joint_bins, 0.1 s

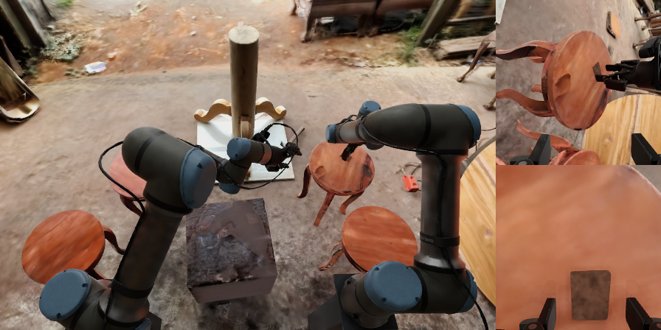R joints -91 -145 -88 -38 90 -48, 674 -546 471, 0 0 -100, 73 -69 0, 64. L joints -123 -140 -96 11 62 -66, 519 -237 659, 30 -73 -62, 24 -57 79, 73. Camera -161 -12 1646, 55 -4 -83, -3 -100 3

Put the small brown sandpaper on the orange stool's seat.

128 128 128 128 128 128 187 128 128 128 128 128 128 211
